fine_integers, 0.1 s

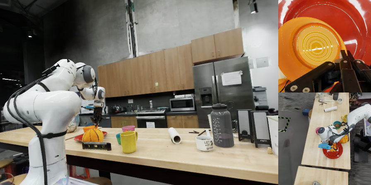R 601 364 86, -24 6 -97, 95 -17 -25, 2. Camera -299 -553 291, 89 46 4, 46 -88 -11
60117,36379,8557,-22493,-18766,2140,219

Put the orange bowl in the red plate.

60185,36090,4964,-23201,-17961,2010,20
